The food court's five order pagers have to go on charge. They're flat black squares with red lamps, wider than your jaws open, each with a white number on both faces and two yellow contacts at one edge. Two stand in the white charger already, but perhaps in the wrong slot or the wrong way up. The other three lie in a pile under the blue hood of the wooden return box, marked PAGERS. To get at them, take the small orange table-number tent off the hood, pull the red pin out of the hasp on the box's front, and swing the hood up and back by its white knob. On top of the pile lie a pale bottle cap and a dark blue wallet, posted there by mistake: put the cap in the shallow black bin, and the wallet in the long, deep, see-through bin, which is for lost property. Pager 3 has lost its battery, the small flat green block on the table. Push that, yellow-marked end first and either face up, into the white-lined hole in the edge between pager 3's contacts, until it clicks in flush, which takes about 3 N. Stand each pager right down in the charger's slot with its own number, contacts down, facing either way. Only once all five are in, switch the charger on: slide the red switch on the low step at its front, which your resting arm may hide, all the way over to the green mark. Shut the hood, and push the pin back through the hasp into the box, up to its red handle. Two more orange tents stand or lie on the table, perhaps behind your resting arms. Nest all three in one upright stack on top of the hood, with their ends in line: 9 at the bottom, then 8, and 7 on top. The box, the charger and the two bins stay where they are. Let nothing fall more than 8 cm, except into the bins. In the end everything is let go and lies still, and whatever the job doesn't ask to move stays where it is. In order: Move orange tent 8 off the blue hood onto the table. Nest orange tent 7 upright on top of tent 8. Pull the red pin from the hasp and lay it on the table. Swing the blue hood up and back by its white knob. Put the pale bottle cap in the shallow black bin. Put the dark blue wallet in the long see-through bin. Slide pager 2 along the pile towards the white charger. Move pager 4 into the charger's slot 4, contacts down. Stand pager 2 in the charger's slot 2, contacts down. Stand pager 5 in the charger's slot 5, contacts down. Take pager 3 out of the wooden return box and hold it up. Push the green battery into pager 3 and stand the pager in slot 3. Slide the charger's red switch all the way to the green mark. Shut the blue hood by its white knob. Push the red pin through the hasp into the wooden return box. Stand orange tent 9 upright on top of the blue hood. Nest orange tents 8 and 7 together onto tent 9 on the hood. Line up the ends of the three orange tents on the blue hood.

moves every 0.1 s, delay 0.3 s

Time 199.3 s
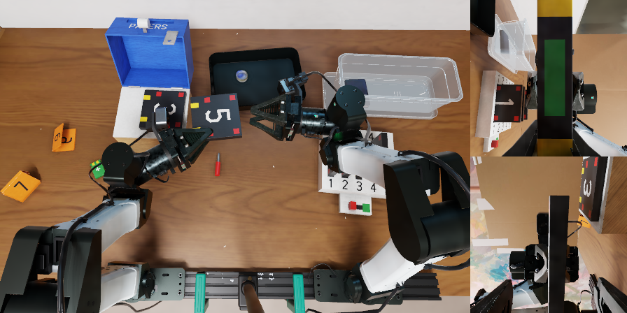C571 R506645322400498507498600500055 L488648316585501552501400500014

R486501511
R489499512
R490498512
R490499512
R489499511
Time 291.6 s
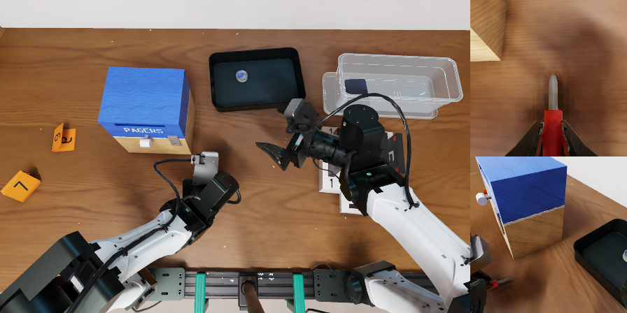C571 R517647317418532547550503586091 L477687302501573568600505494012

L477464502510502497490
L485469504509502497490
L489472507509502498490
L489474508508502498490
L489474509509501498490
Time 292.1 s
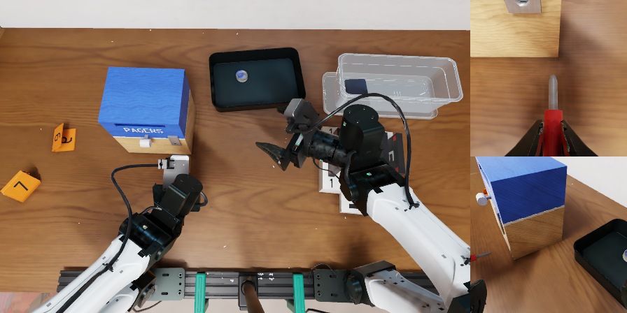C571 R517647317418532547550503586091 L466680298501572569600503495012

L495476514509502499490
L500479517509502499490
L502481517508501499490
L503479519509501498490
L503477522510500498490
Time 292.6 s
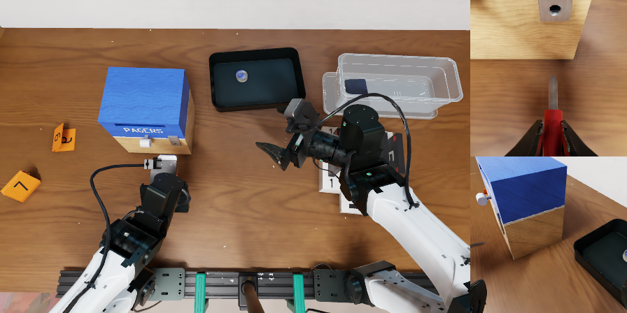C571 R517647317418532547550503586091 L462678298502573569600503494012

L503474523511500498490
L503474523511500498490
L503471524512500497490
L504470523512500497490
L504470521512500498490
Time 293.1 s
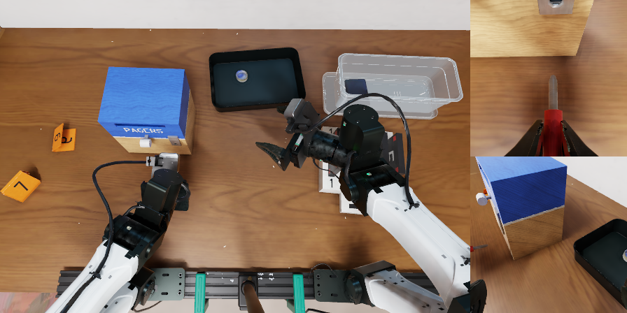C571 R517647317418532547550503586091 L461680299502574567600503494012

L504469521512500498490
L504468521513499497490
L504467521513499497490
L504467521513499497490
L502473516510499498490
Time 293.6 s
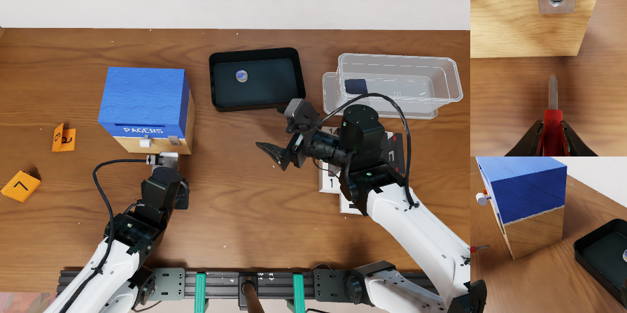C571 R517647317418532547550503586091 L461681300502575566600503493012

L500483510507499500490
L499492505503499501490
L498497502
L499498501
hold
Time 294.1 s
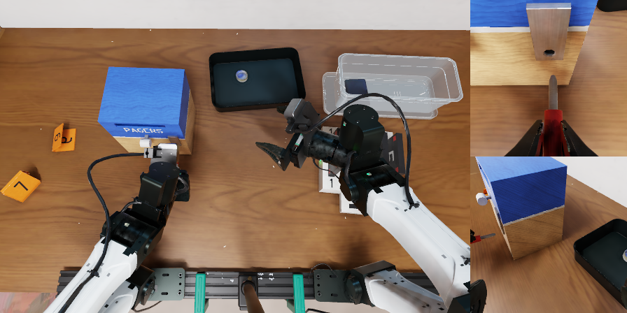C571 R517647317418532547550503586091 L463673305504568574600501494012

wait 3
L500499501
L500499501501500500490
L500499503502499500490
L499499505
L499500504502499501490
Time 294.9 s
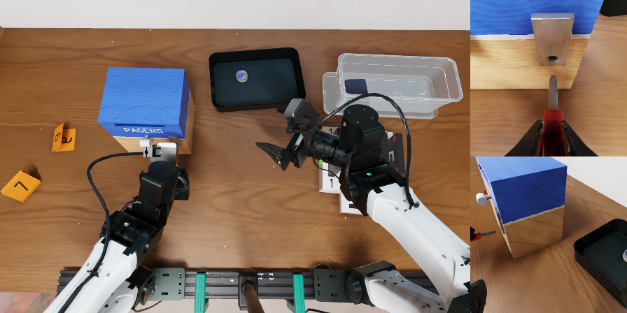C571 R517647317418532547550503586091 L462673305503567574600502494012

L499502503
L499503502
L499504500
L500503500
L500503500
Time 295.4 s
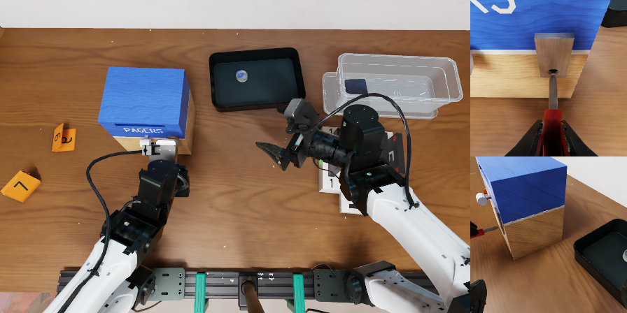C571 R517647317418532547550503586091 L462671307502564577600502495012

L500503501
L500503501
L500502503501500500490
L500501504
L499503505
L499504505500500500490
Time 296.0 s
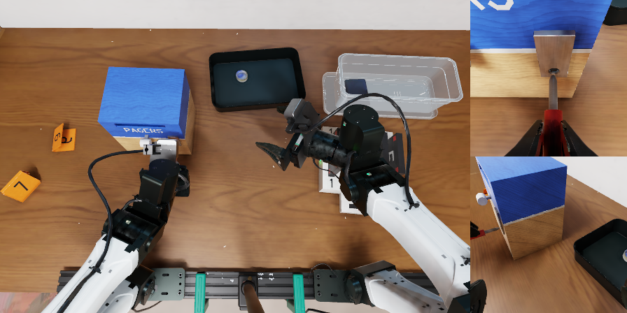C571 R517647317418532547550503586091 L463671308502564577600502495012

L499503505
L500502504
L500502502
hold
hold
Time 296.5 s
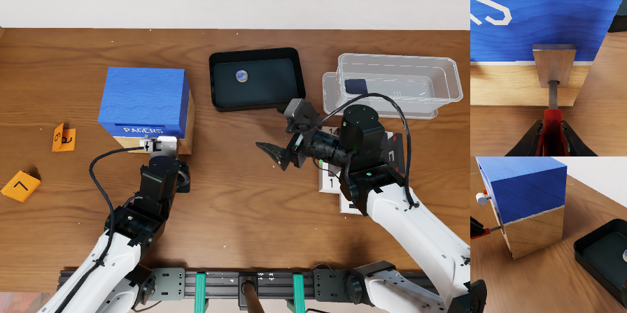C571 R517647317418532547550503586091 L462672310502563578600502495012

hold
L500501501500500499509
L500501502
L500501505501501499500
L500501508502501500500
L500502505
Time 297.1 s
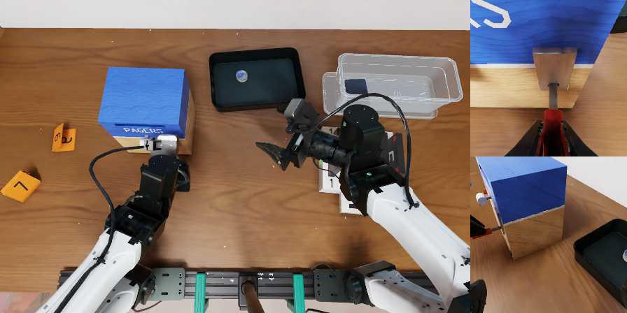C571 R517647317418532547550503586091 L463672311503563578600502495012

L500502505501501500500
L500502506
L500502507502501500500
L500502504
L500502503
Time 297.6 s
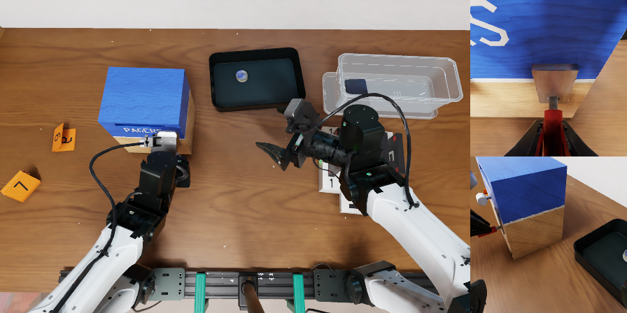C571 R517647317418532547550503586091 L463672314504560580600501495013

L500502504501500500500
L500502503
L500501502
hold
hold
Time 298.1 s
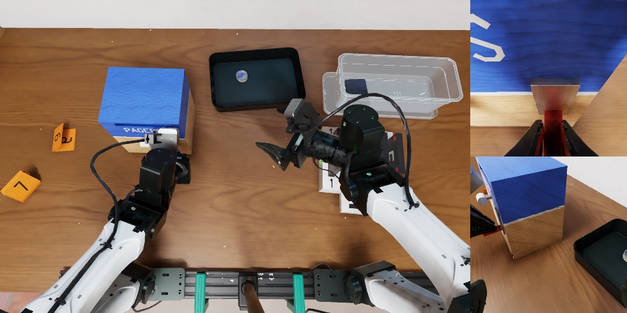C571 R517647317418532547550503586091 L463672316504559580600501494013

L499501501500500500537
L499501501500500500537
L500502499500501500518
hold
L501502498
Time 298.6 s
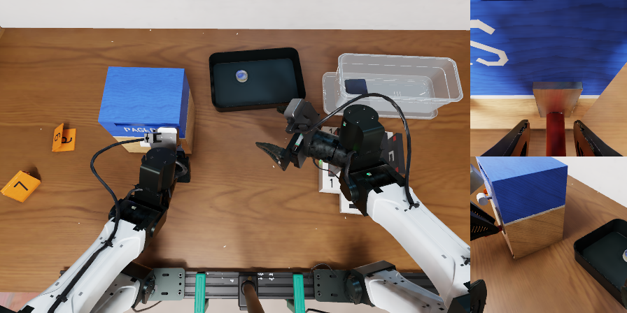C571 R517647317418532547550503586091 L462672317503559581600501495048

L501503497
L501503497
L500502498
L500496488
L500490479
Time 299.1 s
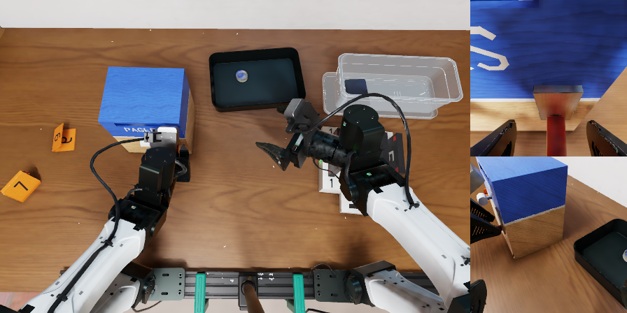C571 R517647317418532547550503586091 L463672317504558581600501494049

L497483470499498498540
L494481465499495497540
L493485472499493497521
L486489477498487493500
L479496477495481491500
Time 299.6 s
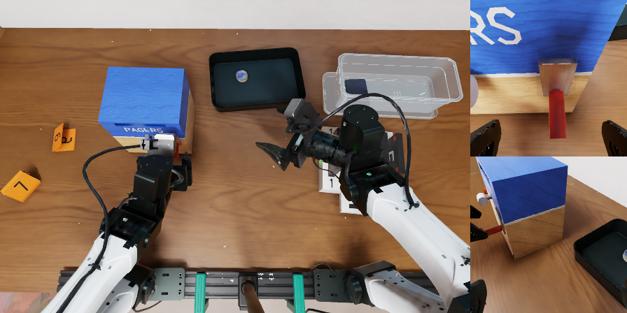C571 R517647317418532547550503586091 L461669307504562578600502493088

L475495477495477489500
L474491480496475487500
L470490486496474486500
L469490490496474486500
L469493495495476486500
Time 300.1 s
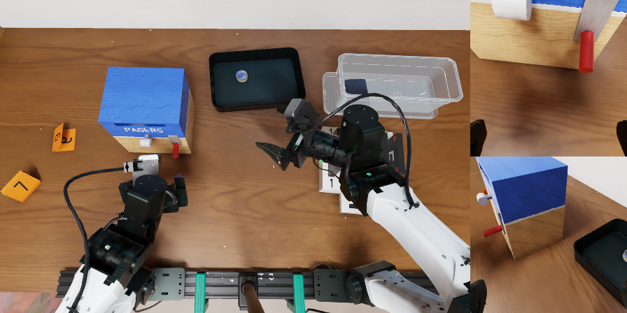C571 R517647317418532547550503586091 L454670294495571570599495512090

L470495498494478486500
L469497505493480487500
L469499509492481487500
L468499512492482487500
L467498515493483488500
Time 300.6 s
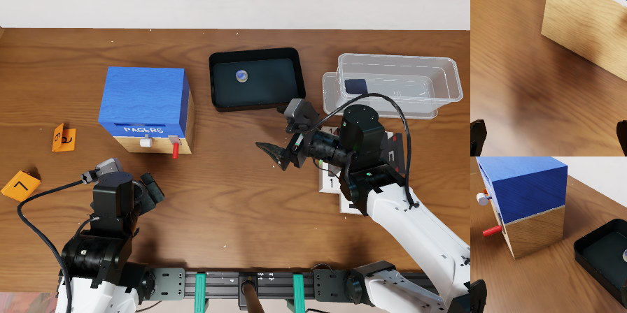C571 R517647317418532547550503586091 L436670291481580557584483551090

L466497516494483488500
L465497517494483489500
L464496517494483489500
L463497517494482489500
L463498518493481489500
